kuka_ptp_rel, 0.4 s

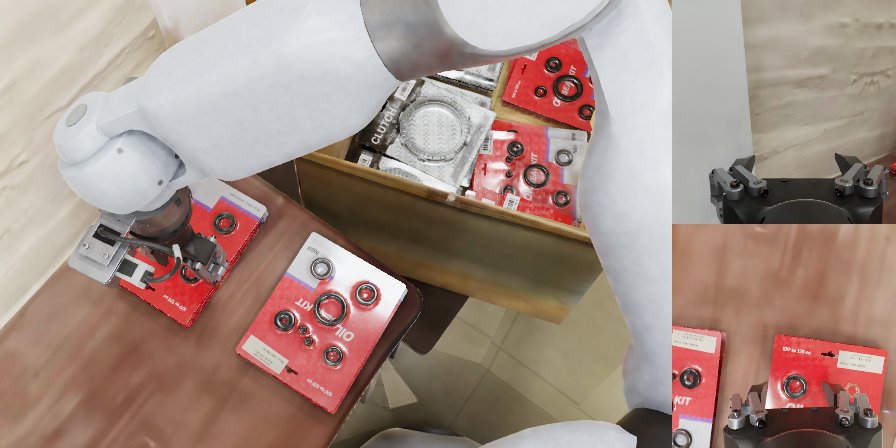R joints -121 -84 78 88 56 -24 -57, 449 19 40, -2 4 -100, 87 48 0, 63. L joints 99 -63 -73 -134 -41 34 21, 421 341 152, 94 -23 -27, -24 -97 1, 90. Camera 148 32 857, 28 -22 -94, -61 -79 0

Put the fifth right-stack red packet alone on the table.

R: PTP_REL {A1 3.50, A2 2.48, A3 0.08, A4 1.52, A5 -0.10, A6 1.10, A7 -2.70}
R: GRIP(63.7)
